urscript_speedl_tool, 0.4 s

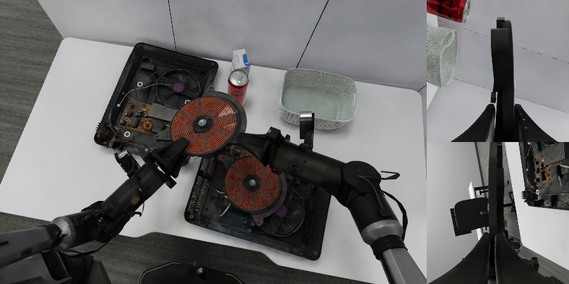R 62 573 216, -82 30 49, 22 95 -21, 3. L -64 609 215, 70 -3 72, -24 -95 20, 14. Camera 859, 0 94 35, 100 0 0

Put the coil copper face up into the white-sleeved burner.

speedl(in_tool([-0.001, 0.005, -0.003, -0.02, 0.01, 0.00]), a=5) # right
rq_move(195) # right
speedl(in_tool([0.000, 0.006, 0.001, 0.00, 0.00, 0.00]), a=5) # left
rq_move(255) # left
